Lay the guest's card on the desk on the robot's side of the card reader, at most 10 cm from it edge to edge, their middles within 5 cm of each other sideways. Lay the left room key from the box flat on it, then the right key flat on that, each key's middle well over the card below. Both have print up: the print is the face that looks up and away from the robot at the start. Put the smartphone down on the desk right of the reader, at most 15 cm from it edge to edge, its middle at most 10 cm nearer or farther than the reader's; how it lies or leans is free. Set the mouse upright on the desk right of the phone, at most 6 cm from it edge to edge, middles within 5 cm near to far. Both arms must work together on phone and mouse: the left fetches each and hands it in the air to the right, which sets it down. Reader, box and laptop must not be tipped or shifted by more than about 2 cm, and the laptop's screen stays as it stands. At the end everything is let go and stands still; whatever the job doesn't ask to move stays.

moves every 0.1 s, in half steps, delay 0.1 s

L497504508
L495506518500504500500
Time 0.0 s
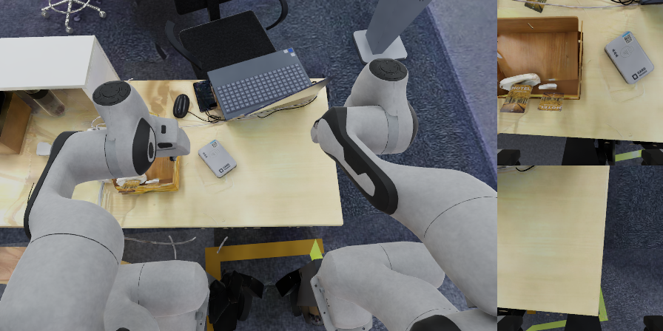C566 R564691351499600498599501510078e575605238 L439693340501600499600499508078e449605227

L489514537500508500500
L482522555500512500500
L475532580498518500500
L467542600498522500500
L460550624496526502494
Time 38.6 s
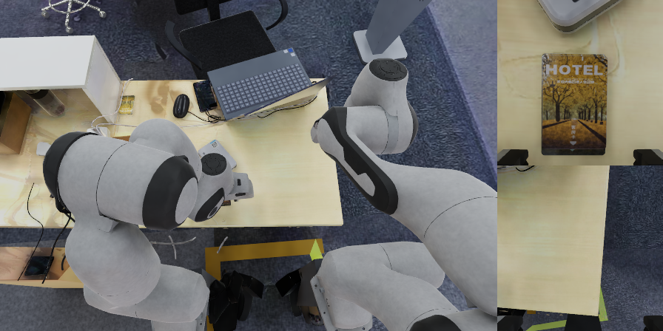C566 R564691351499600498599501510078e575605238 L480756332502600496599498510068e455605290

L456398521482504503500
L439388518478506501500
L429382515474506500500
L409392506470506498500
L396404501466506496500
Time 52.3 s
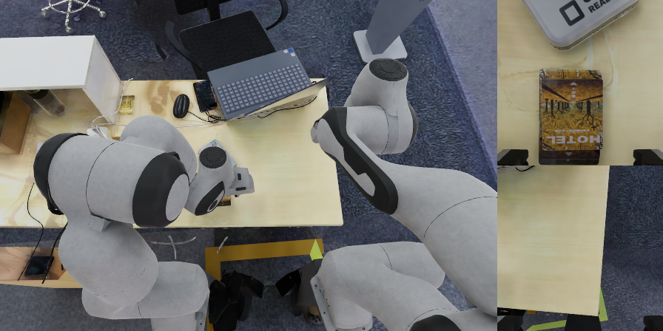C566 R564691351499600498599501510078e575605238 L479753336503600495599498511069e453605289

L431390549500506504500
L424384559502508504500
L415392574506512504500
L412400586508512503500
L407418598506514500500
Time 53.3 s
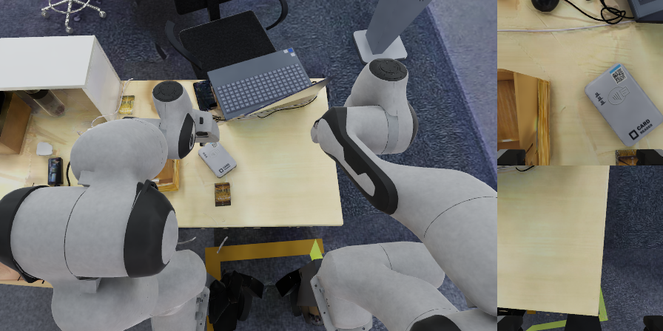C566 R564691351499600498599501510078e575605238 L450722371498600504600502502071e449601277

L434514642490520495500
L440530644490520495500
L450552647490518495500
L456566649492516495500
L464586644492516495500
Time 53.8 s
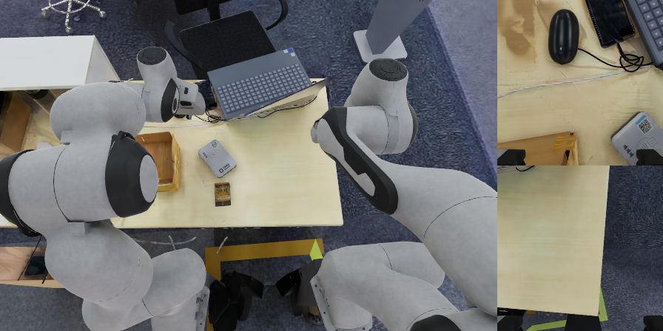C566 R564691351499600498599501510078e575605238 L440724396499600503600502494071e439609296

L471602638492514495500
L478608623492514497500
L483608609492512497500
L488598587494512500500
L489586571494510500500
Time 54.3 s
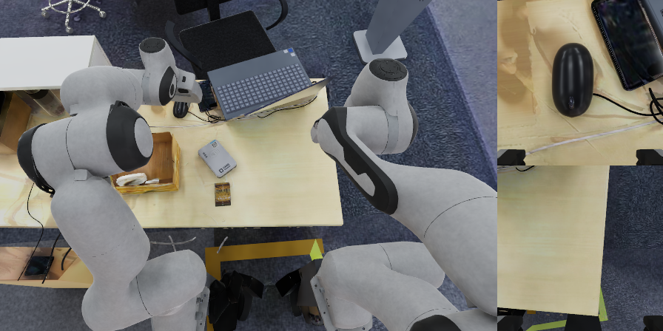C566 R564691351499600498599501510078e575605238 L435741416500600502599500490071e432624315

L491566549496510500500
L494550536496508500500
L495530522496508502500
L495514514496508502500
L495506508498508502500
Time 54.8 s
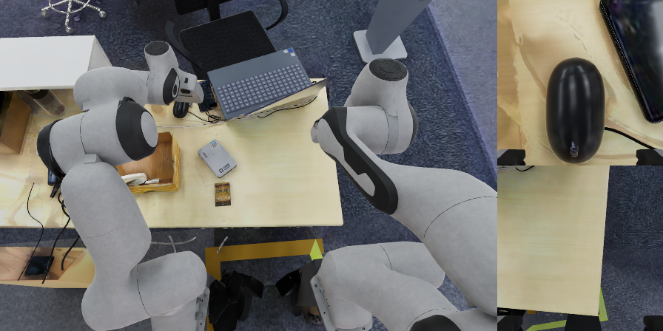C566 R564691351499600498599501510078e575605238 L435750422501600501599499489071e430633323

L496502504496506502500
L494502502496506502500
L494502502496506502500
L496502502496506502500
L496502500496506502500
L496502500496506502500
L496504500496506502500
L496504500496506502500
L496504500496506500500
L496504500496506500500
L496504500496506500500
L496504500496506500500
L496504500496506500500
L498502500496506500500
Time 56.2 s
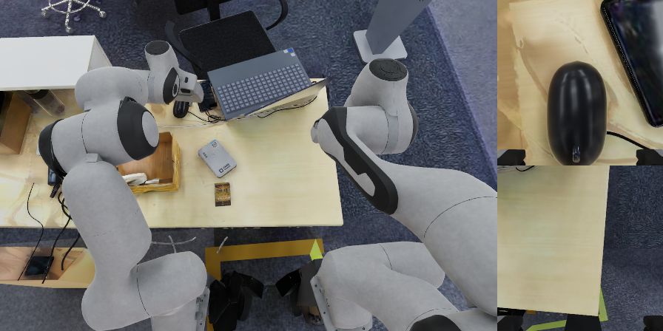C566 R564691351499600498599501510078e575605238 L434750423500600501599500488071e431634324

hold
hold
hold
hold
hold
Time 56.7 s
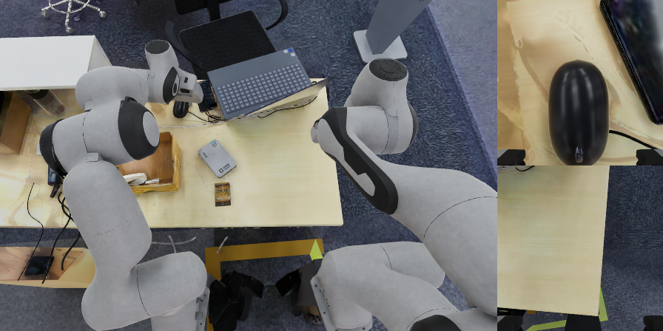C566 R564691351499600498599501510078e575605238 L434750423500600500599500486071e431634324

hold
hold
hold
L500506500
L498514502
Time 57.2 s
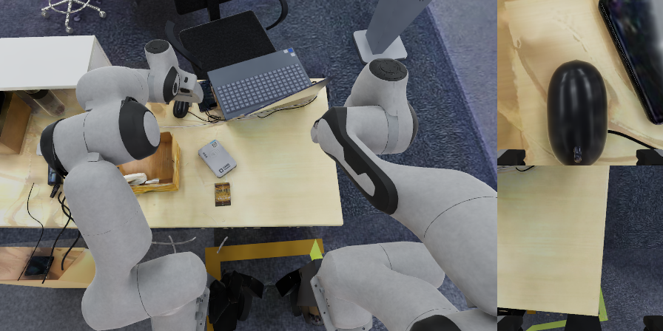C566 R564691351499600498599501510078e575605238 L434750423501600499599499486071e431634325

L498528502500498500500
L498538504
L500538506
L499536508
L501530510504496500500
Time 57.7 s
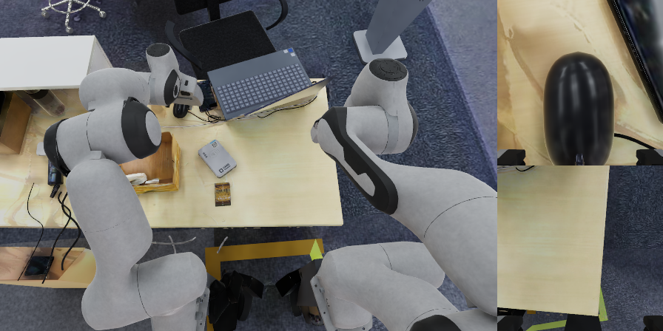C566 R564691351499600498599501510078e575605238 L434756422501600497599499486071e431637326

L501524510506496500500
L501522510506496500500
L501520508506496500500
L499520508506496500500
L499520508506496502500
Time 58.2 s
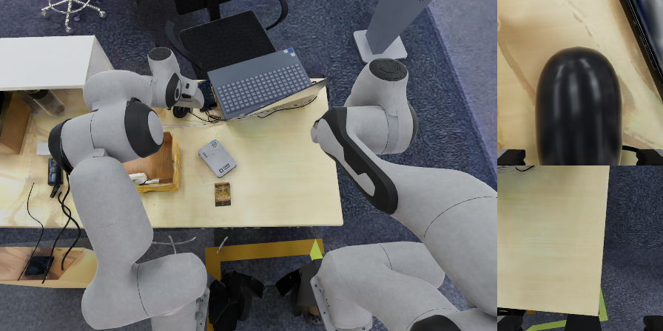C566 R564691351499600498599501510078e575605238 L434760422501600497599499486071e431640328

L501514508506496502500
L501508508506498502500
L501504508506496500500
L501502508506496500500
L500502506506496500500
